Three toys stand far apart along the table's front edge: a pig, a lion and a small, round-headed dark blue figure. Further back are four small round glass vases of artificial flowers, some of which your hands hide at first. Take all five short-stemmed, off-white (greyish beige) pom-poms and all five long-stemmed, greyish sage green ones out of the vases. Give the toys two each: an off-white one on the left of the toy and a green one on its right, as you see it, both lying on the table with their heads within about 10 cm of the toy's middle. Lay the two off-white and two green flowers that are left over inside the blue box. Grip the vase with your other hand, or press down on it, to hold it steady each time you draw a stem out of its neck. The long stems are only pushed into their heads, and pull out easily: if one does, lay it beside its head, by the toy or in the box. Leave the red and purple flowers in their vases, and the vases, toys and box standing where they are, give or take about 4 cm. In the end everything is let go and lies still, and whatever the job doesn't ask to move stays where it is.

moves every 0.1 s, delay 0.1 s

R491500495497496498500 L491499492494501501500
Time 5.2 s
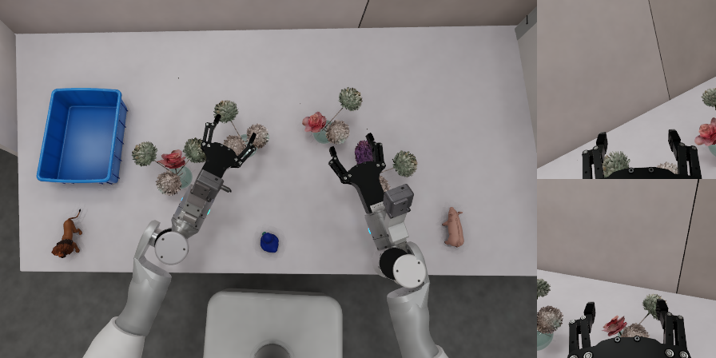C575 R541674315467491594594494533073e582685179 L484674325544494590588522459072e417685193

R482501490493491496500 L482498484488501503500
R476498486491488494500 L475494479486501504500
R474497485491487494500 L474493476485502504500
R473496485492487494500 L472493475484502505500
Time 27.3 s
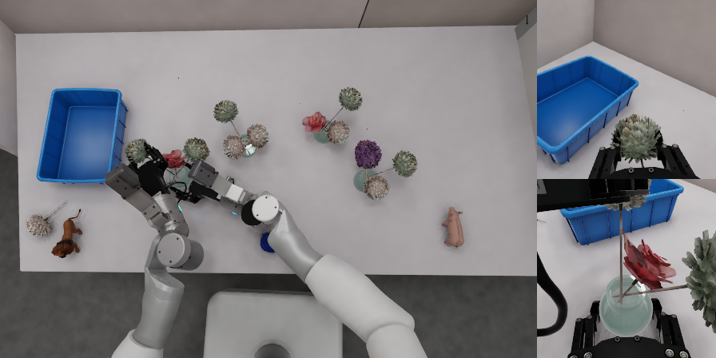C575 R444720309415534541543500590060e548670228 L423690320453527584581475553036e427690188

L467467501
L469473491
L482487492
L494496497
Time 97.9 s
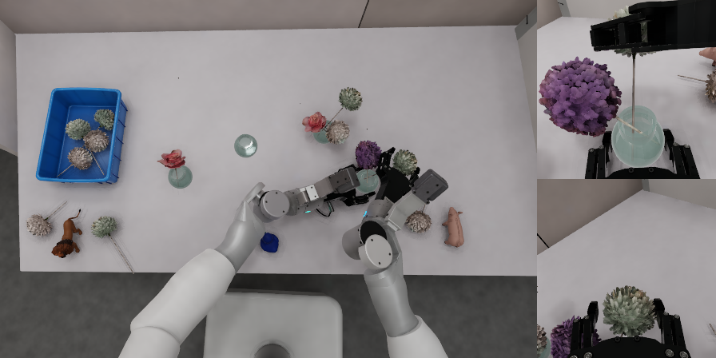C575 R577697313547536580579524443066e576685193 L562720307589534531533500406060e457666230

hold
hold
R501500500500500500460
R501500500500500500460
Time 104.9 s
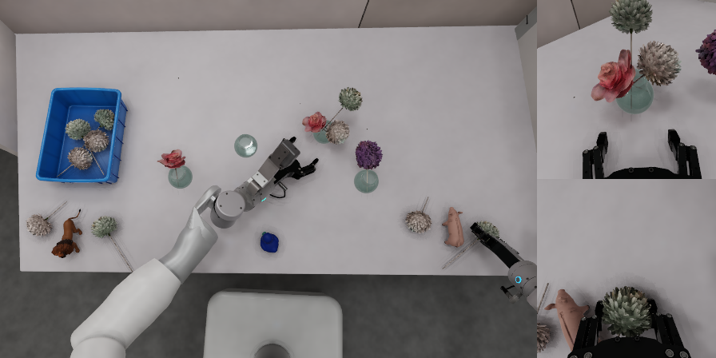C575 R627719274500579562586531460063e612659161 L524718327566539564570500428072e430672224

L503501502
R502488497 L503501502
R503477494501500499500 L503501502
R500467497503500498500 L503500502
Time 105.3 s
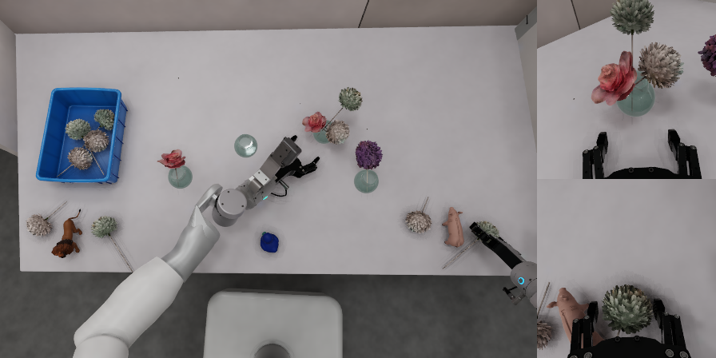C575 R628714273501579562586531460066e613658160 L525719328566539564570500428072e431671225

R494465499503500498500 L503501502
R492470501e505490495 L503501502
R486475507502500499500e507490502 L503501501
R481477512502499497500 L503501501
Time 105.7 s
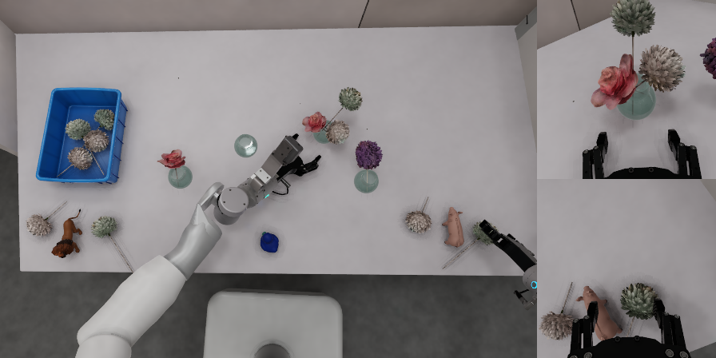C575 R625702274503577564587530460066e613656159 L525719329566539564570499428072e433671226

R474476516503499498500 L503501501
R483484511 L502501501
R482487513503499499500 L503501501
R477487517503499498500 L503501502
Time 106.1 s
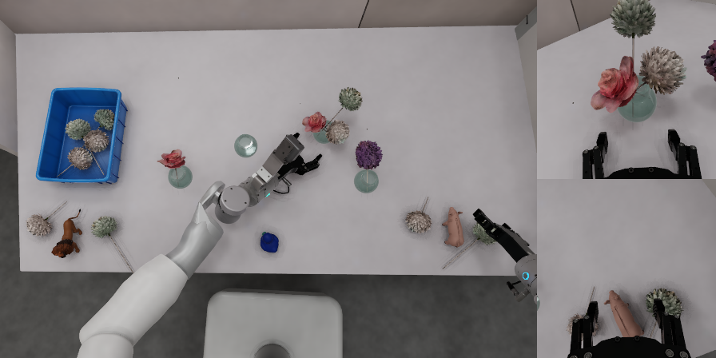C575 R618696279505575566587529461066e615656163 L526719330566539564570499428072e434671226

R469485521503498498500 L504501502
R470486521503499498500 L504501502
R469488522503499498500 L505502502
R469489522503499498500 L505502503
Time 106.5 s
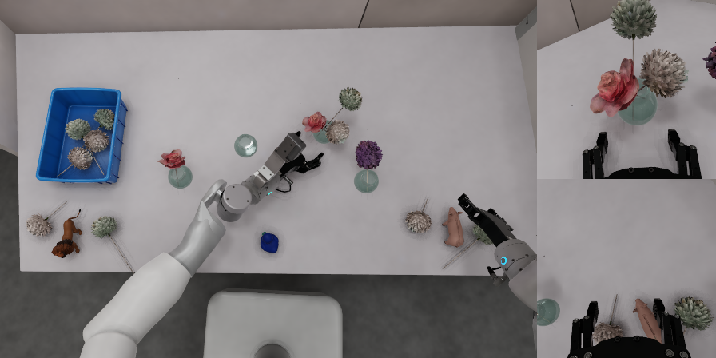C575 R607691288508572569588527462066e616657171 L527719331566539564570499428072e436670227

R469489523504499498500 L504502503
R469490523504499498500 L504501503
R468492523503499499500 L504501503
R468492523503499499500 L505501503
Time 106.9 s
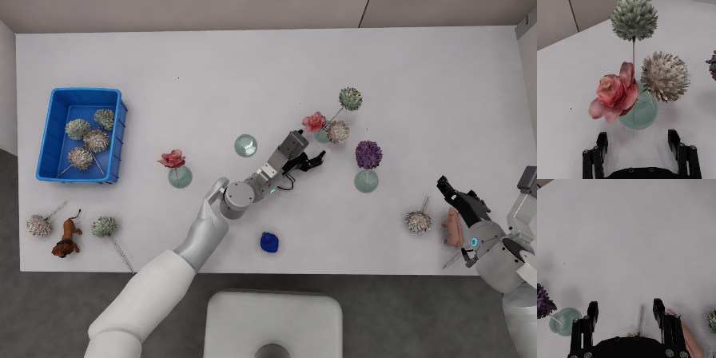C575 R596688297510569572589526463066e614660182 L529719332566539564570499428072e438669228

R469493524504499499500 L504501503
R469494524504499499500 L504501502
R469496523503499499500 L504501503
R469496524503499499500 L505502503
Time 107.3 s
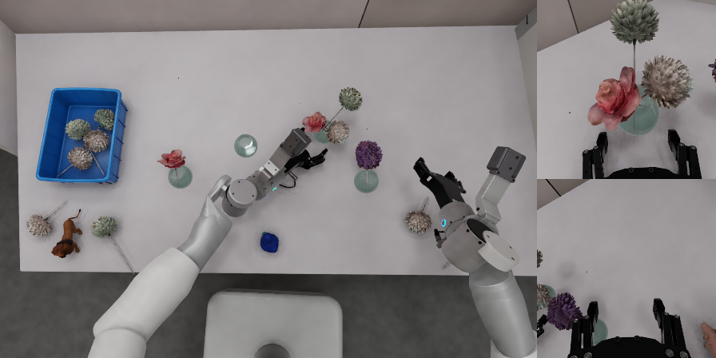C575 R584686307511565575590525465066e607665194 L530719333566539564570499428072e441669229

R469496524503500498500 L505501503
R470497524503500498500e481504528 L504501502
R469498524e481502527 L504501503
R471499524502499499500 L504502503
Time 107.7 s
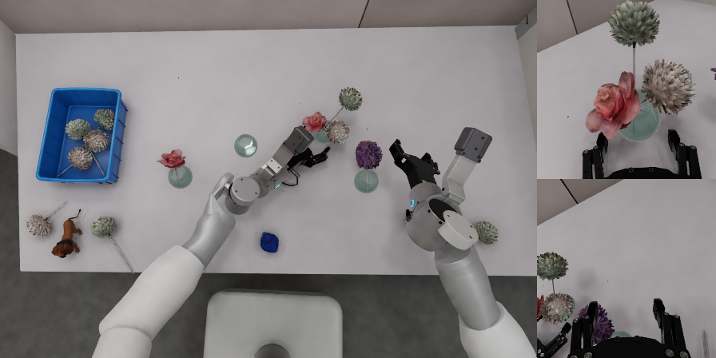C575 R573685317513562577591523466066e599668205 L532719335566539564570499428072e444667230

R470500525503499499500 L504501503
R471502524502499499500 L504501503
R471503525502500499500 L504501503
R472503526502500498500 L505501503
